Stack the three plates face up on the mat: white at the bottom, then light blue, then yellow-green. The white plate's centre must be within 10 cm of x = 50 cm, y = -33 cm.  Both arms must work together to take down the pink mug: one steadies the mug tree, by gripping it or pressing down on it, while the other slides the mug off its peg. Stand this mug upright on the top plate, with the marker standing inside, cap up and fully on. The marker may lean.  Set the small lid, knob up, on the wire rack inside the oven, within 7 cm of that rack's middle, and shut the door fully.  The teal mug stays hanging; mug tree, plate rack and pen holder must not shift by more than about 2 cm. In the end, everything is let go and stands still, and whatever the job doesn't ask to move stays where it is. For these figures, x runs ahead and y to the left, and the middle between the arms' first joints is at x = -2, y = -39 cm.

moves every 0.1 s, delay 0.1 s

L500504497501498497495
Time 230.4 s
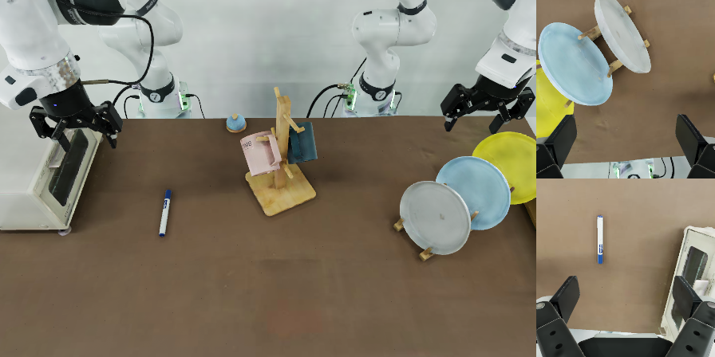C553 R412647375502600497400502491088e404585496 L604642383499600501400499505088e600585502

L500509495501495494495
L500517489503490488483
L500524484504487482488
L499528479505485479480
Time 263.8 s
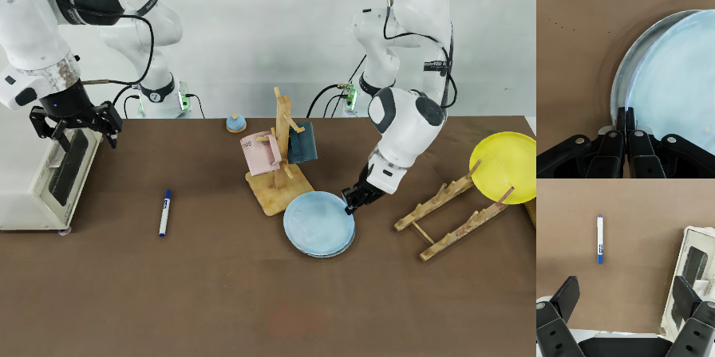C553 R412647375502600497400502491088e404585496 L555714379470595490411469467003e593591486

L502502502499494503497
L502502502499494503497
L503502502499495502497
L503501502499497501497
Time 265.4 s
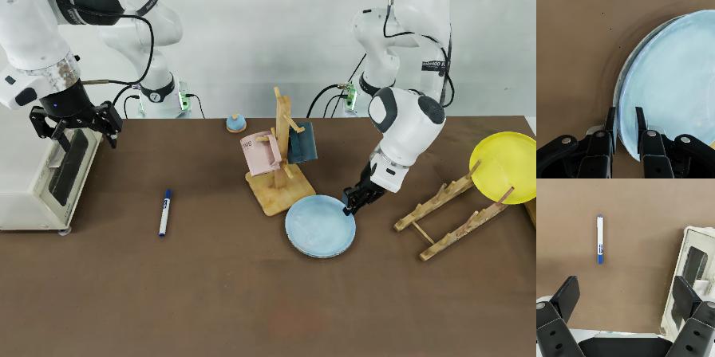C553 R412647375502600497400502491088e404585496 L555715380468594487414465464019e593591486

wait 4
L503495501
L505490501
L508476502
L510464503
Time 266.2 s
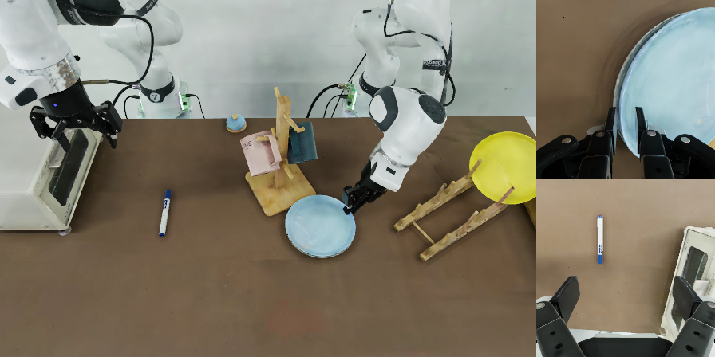C553 R412647375502600497400502491088e404585496 L555713380468594488413466464019e594590488

L519453504501498497500
L527446504502497495500
L536452504503497492500
L540461502504496491500
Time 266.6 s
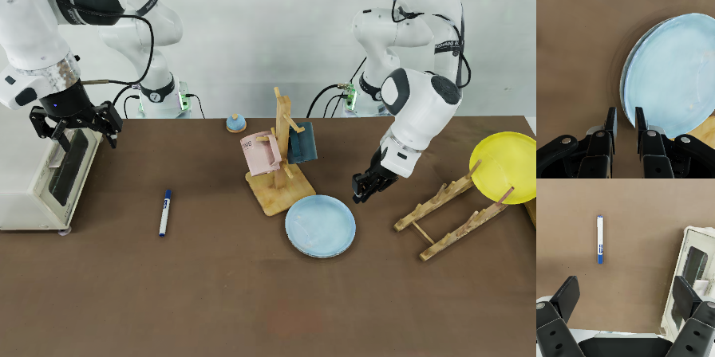C553 R412647375502600497400502491088e404585496 L561701382471595489411469465019e595587495

L542470499505496490500
L529483496504496493500
L528485494504497493506
L530484494504497492506
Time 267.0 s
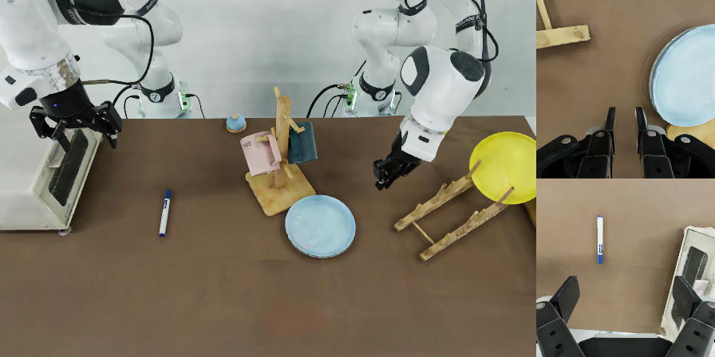C553 R412647375502600497400502491088e404585496 L573692385480598493410479463019e597585502

L536479495504497490505
L527481493503497492500
L528478494503497492500
L530478496503497491500
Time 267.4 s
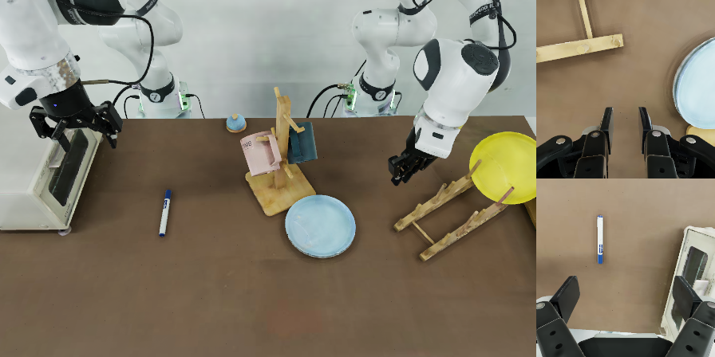C553 R412647375502600497400502491088e404585496 L583687386489599496408489462025e598585503

L536475497504496490500
L527480495503496492500
L536475495504496490500
L545471497505496487500
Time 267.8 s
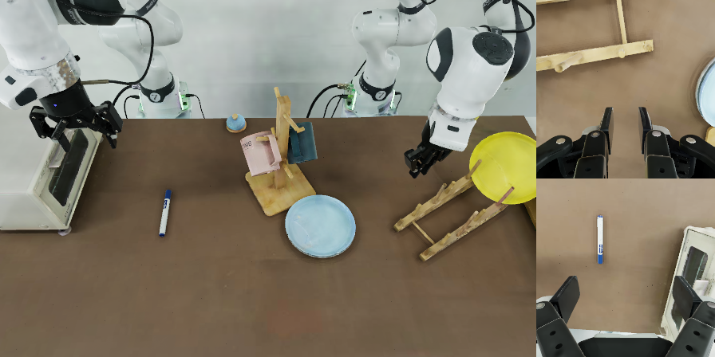C553 R412647375502600497400502491088e404585496 L594681388499600501408499460025e599585504

L548469497505496486506
L547468497505496487506
L542470496505497488506
L527480494503497491500
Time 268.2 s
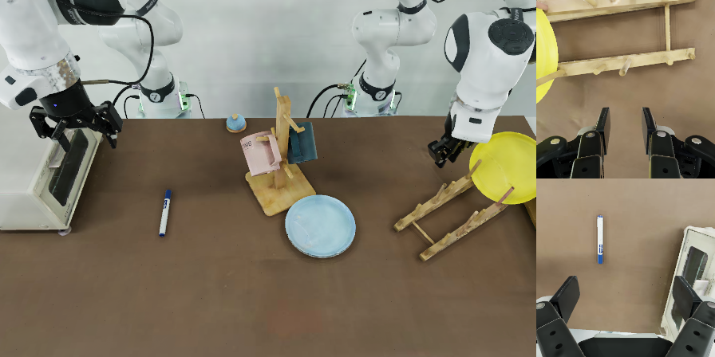C553 R412647375502600497400502491088e404585496 L608673390512599507410514459031e600585505

L527482493503497491500
L530482493504497490500
L536480494505497488500
L527484491503497491500
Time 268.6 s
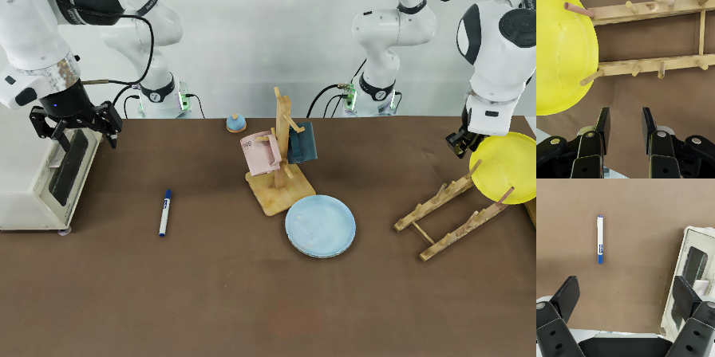C553 R412647375502600497400502491088e404585496 L619667393522597512412525459031e600585505

L528486489503497491500
L532487489505497490500
L538486490506496488500
L528491487504497491500
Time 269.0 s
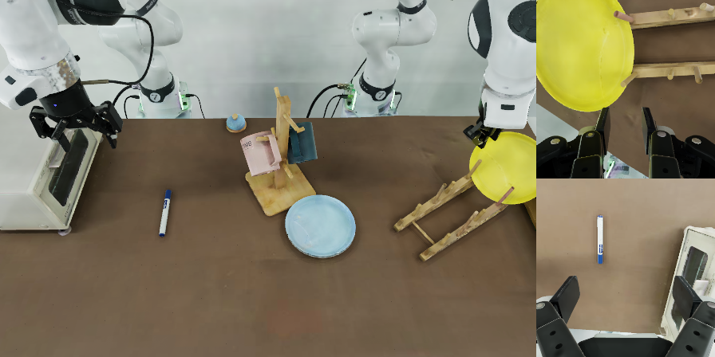C553 R412647375502600497400502491088e404585496 L629661396532593516416536459031e601585504

L529494485505497490506
L530497485505497489506
L531498485506497489506
L526500484505497491500
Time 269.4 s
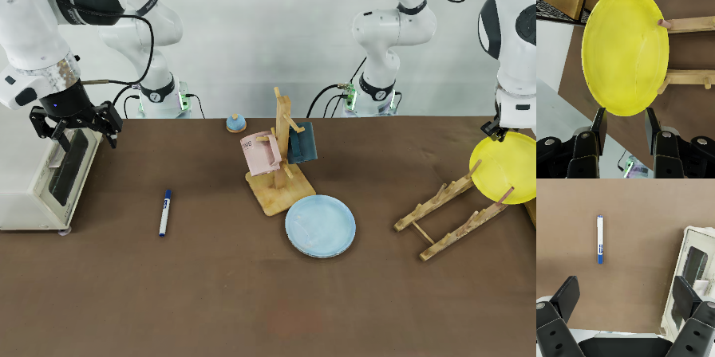C553 R412647375502600497400502491088e404585496 L639657398541588522421547460038e601585502

L522502483504497492500
L519504483504497493500
L516505483503497494500
L513506482502497495500
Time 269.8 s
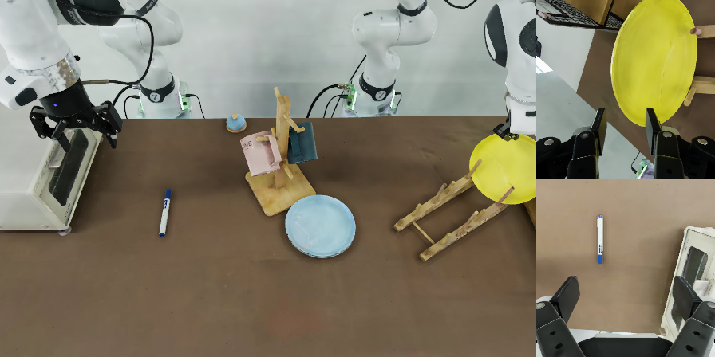C553 R412647375502600497400502491088e404585496 L646656398548584527426555460038e602586499

L511506482502498495500
L510506482502498495500
L509506483502498495500
L509506483501498496500
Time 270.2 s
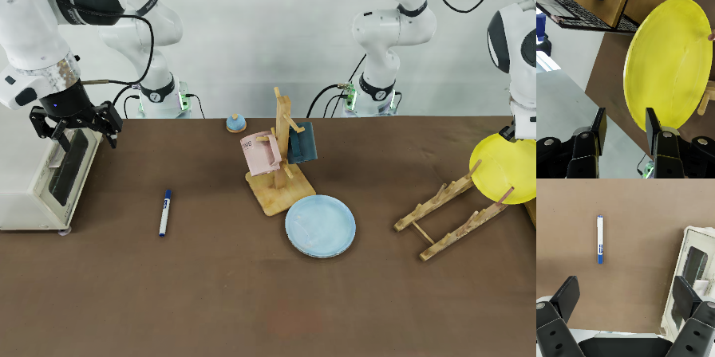C553 R412647375502600497400502491088e404585496 L650656399551581529429559461038e602587497

L507506482501498497500
L504506482
L502505482
L500505482
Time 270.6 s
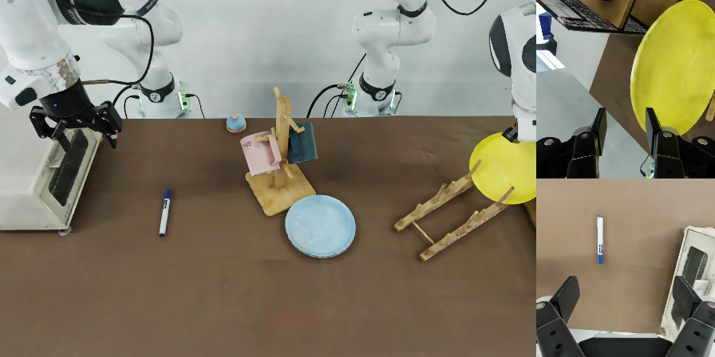C553 R412647375502600497400502491088e404585496 L652656399552580531431560461038e602587496

L500505482
L500506482
L500506483
L499505487
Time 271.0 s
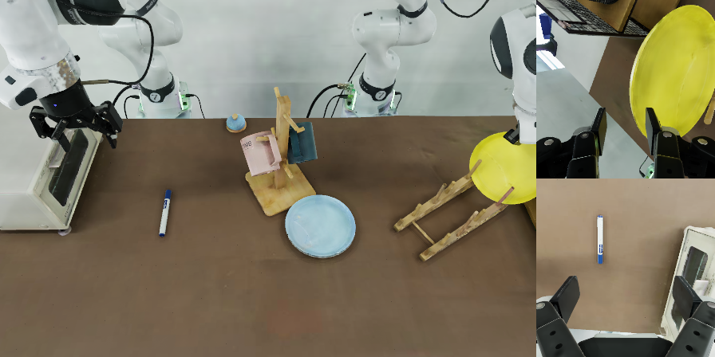C553 R412647375502600497400502491088e404585496 L653656397552579531431561460038e602588494

L498503491
L498500496
L498498500
L499497503
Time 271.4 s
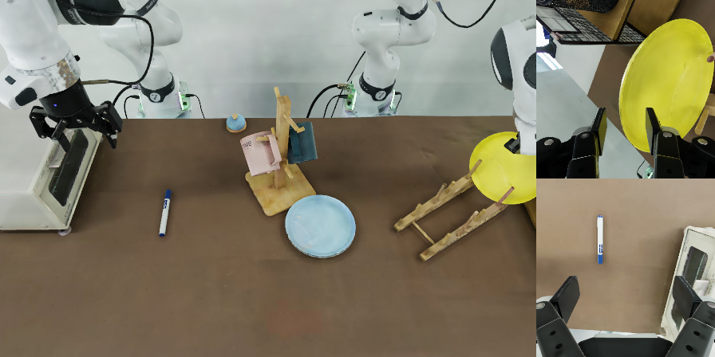C553 R412647375502600497400502491088e404585496 L652658393553579532432562460038e602589490

L500497504
L500498504
L500499504
L500499504
L500499504
L500499504
L500500504
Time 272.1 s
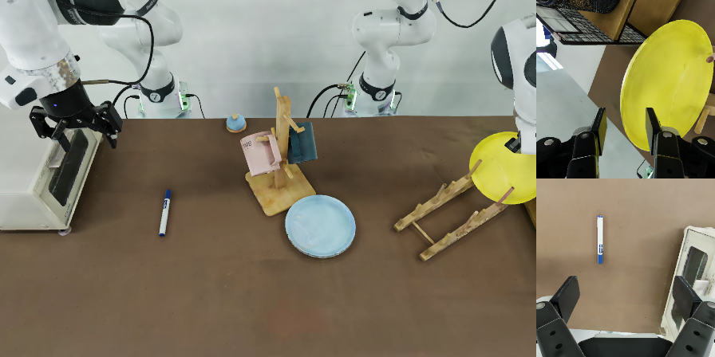C553 R412647375502600497400502491088e404585496 L652658393553579532432562460038e602589490

L500501504
L500502503
L500503503
L500502501
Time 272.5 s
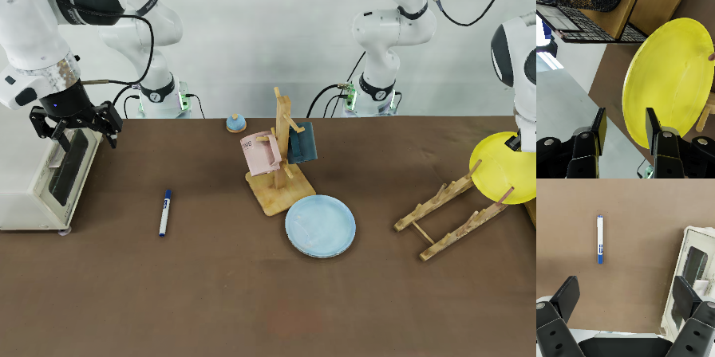C553 R412647375502600497400502491088e404585496 L652657394553579532432561460038e602589491

hold
hold
hold
hold
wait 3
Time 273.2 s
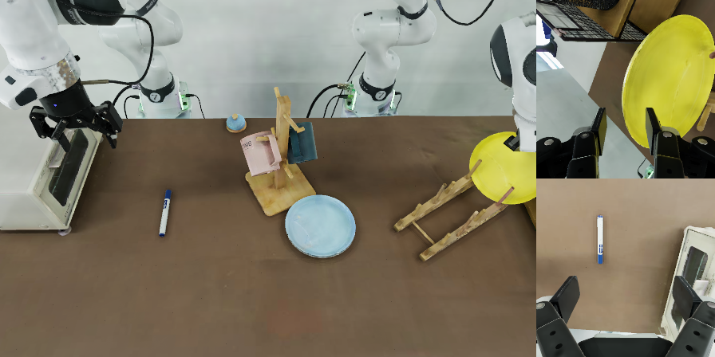C553 R412647375502600497400502491088e404585496 L652657395553579532432561460038e602589491

hold
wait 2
L503505501500501499500
L507510501
L510516503501502499500
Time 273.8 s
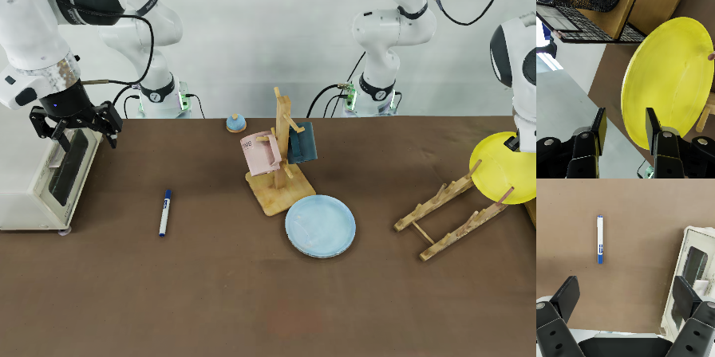C553 R412647375502600497400502491088e404585496 L652658394553579531432561461038e602589491

L513519505
L510514505
L507508504
L503502502
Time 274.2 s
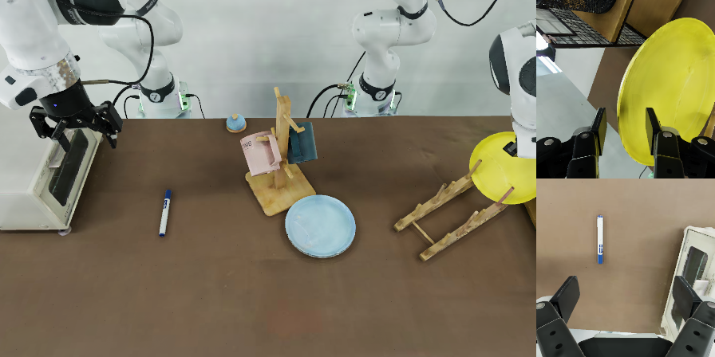C553 R412647375502600497400502491088e404585496 L655663395554578531431562462038e603589491

hold
L501498500
hold
hold
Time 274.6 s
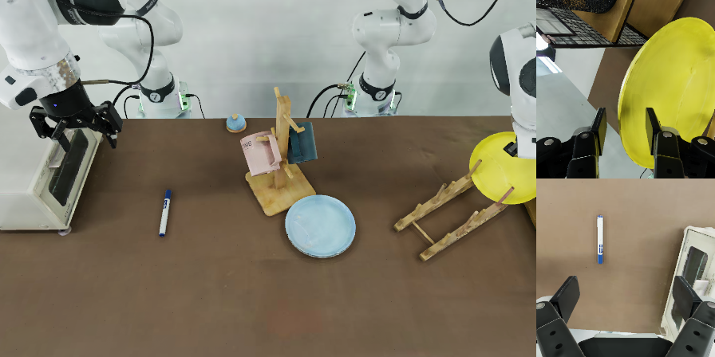C553 R412647375502600497400502491088e404585496 L656663395554578531432562462038e603589491

hold
L500501500500501500462
L500501500500501500462
L500501500500501500464
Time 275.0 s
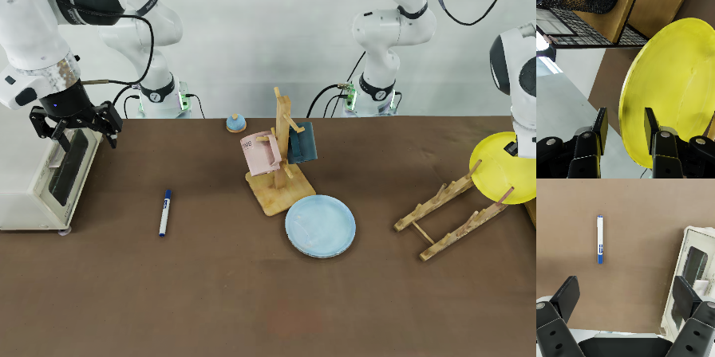C553 R412647375502600497400502491088e404585496 L656663395554578531432562462028e603588492

L500500501500500500481
L497502500500500501494
L497503500500500501495
L498502499500500501495
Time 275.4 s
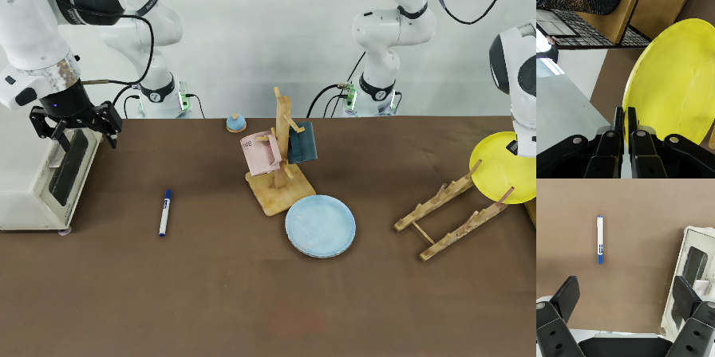C553 R412647375502600497400502491088e404585496 L656662395555578530432563462006e603588492

L498502499
L498502500
L498502500
L498502500
L498499500
L499495500
L500484501
L502473502
L504458503
L506446504
L507439504
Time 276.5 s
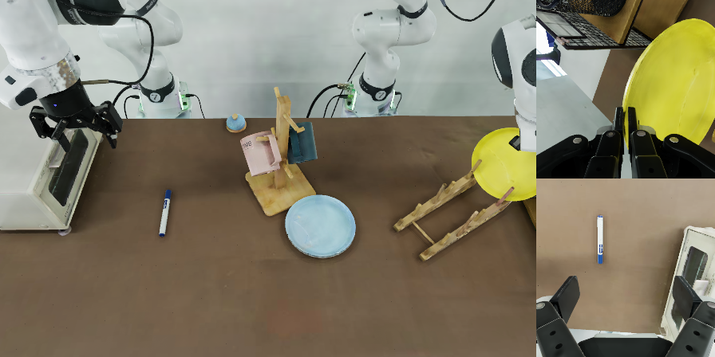C553 R412647375502600497400502491088e404585496 L657658396555578529431562463006e603588494

L508437504
L507454502
L505471501
L504486499
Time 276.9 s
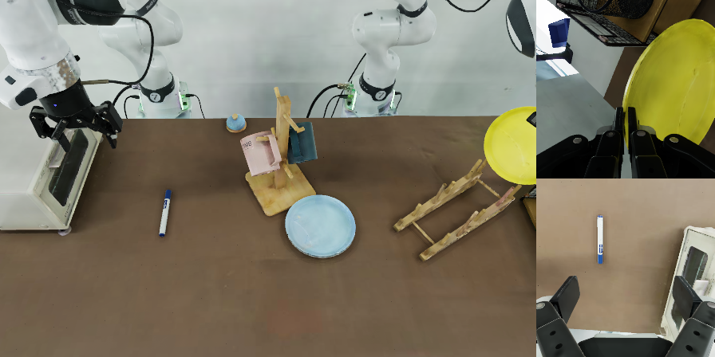C553 R412647375502600497400502491088e404585496 L658643397555579528431562463006e603587496

L503493499502497499495
L503494499502497499495
L503494499502497499495
L503495497
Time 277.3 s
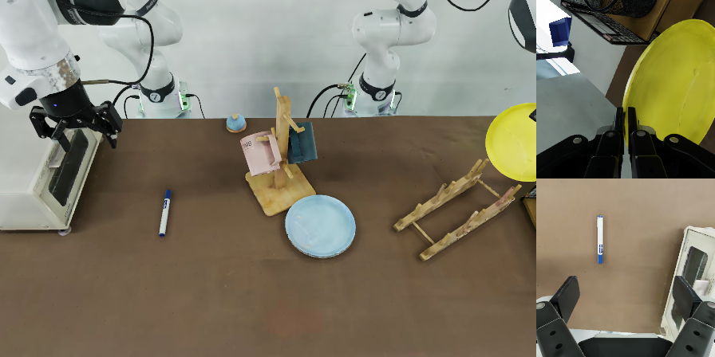C553 R412647375502600497400502491088e404585496 L658641398555578529431562463006e603587496

L503496496
L503498495
L502500496
L502500498
